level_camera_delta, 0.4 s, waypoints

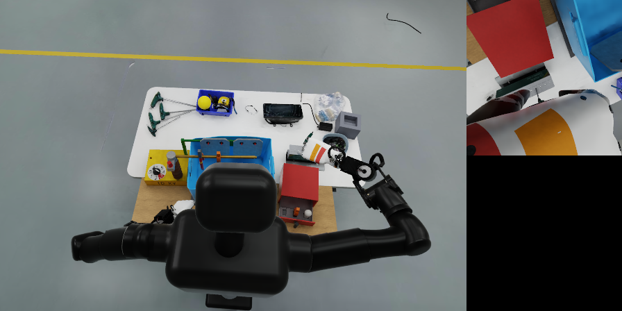R 306 977 561, -15 96 23, -88 -24 42, 35, tips -41 124 186, -43 179 203, -47 126 145, -65 132 133, -87 137 128. L -137 1223 397, 66 74 -9, 2 10 100, 17, tips 36 110 196, 39 164 208, 41 119 149, 61 124 139, 84 127 136. Camera 1284, 1 87 50, 100 -2 0

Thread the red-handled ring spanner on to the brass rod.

R461448516513488506510t500500500l500500500 L529489473485493480483
